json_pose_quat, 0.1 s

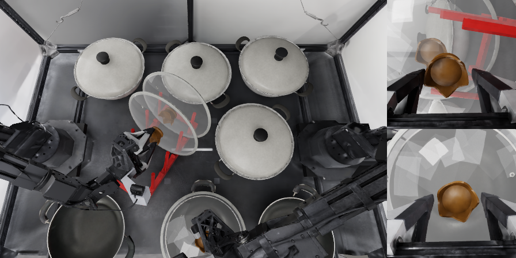R -263 -31 129, -18 31 -93, 86 50 0, 56. L 10 113 147, 73 -59 -33, -37 5 -93, 56. Camera -124 -4 691, 28 0 -96, 0 -100 0
{"right": {"position": [-0.263, -0.031, 0.129], "rotation": [0.158, -0.489, -0.853, -0.092], "gripper": 0.056}, "left": {"position": [0.010, 0.113, 0.147], "rotation": [0.196, -0.423, 0.696, -0.546], "gripper": 0.056}}

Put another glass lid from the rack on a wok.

{"right": {"position": [-0.263, -0.031, 0.116], "rotation": [0.150, -0.489, -0.855, -0.088], "gripper": 0.057}, "left": {"position": [0.010, 0.112, 0.147], "rotation": [0.195, -0.423, 0.696, -0.546], "gripper": 0.057}}
